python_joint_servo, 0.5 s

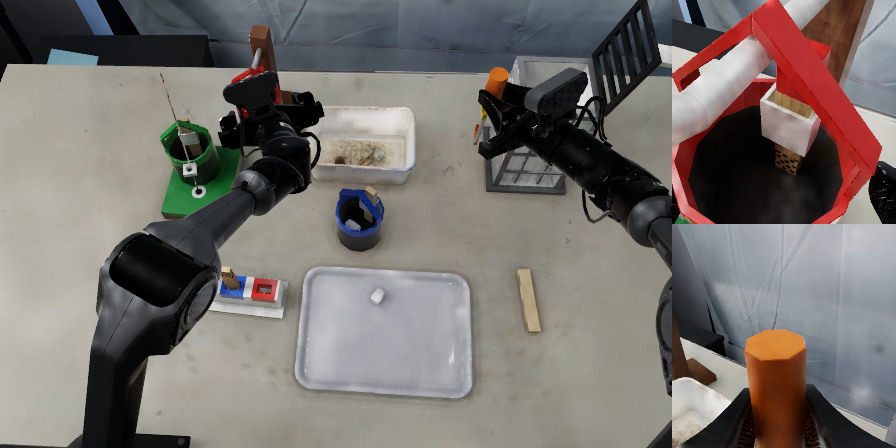R joints -1 113 -67 -59 -47 44, 519 -173 217, 78 60 -17, 61 -80 0, 24. L joints -28 131 -94 74 40 -103, 567 172 107, 79 31 -52, 38 -93 2, 99. Camera -3 4 850, 44 5 -90, 5 -100 -3
right.servo_j([-0.022, 1.974, -1.168, -1.033, -0.815, 0.766])
right.gripper.move(0.024)
left.servo_j([-0.493, 2.280, -1.633, 1.300, 0.701, -1.791])
left.gripper.move(0.099)

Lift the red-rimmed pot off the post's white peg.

right.servo_j([-0.023, 1.974, -1.176, -1.011, -0.834, 0.754])
right.gripper.move(0.000)
left.servo_j([-0.484, 2.282, -1.642, 1.313, 0.713, -1.783])
left.gripper.move(0.050)
